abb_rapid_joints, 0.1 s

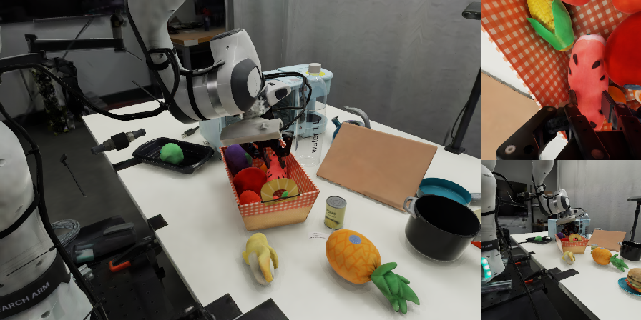R joints 14 15 -6 -139 -32 172 0, 553 93 80, 33 -6 -94, -59 77 -25, 34. Camera 104 -456 497, 46 74 -50, 84 -55 -4
MoveAbsJ [13.9,15.1,-6.4,-139.0,-31.7,171.9,-0.1], vmax, fine, tool0;
g_MoveTo 33.9;

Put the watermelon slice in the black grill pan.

MoveAbsJ [11.3,1.5,-0.4,-141.9,-21.8,159.4,-9.0], vmax, fine, tool0;
g_MoveTo 0.5;
